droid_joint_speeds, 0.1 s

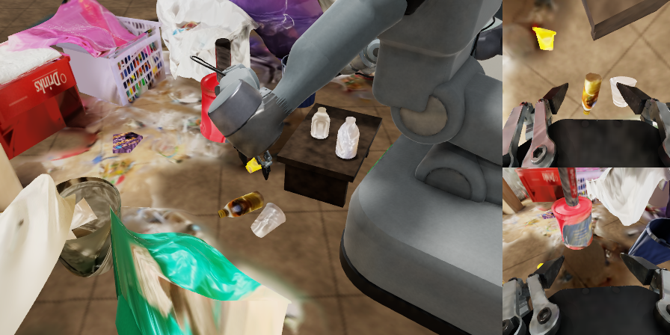R joints -92 67 23 115 21 -27 8, 415 -220 212, 80 10 -60, 13 -99 1, 101. L joints 29 -46 39 -95 18 31 63, 343 133 108, -5 -17 -98, -97 22 1, 87. Camera -255 994 928, 46 -65 -61, -81 -58 0

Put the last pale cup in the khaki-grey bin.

[0.00, 0.00, 0.00, 0.00, 0.00, 0.00, 0.00, 0.00, 0.52, 0.67, -0.17, -0.58, -0.20, 0.14, -0.46, 0.13]
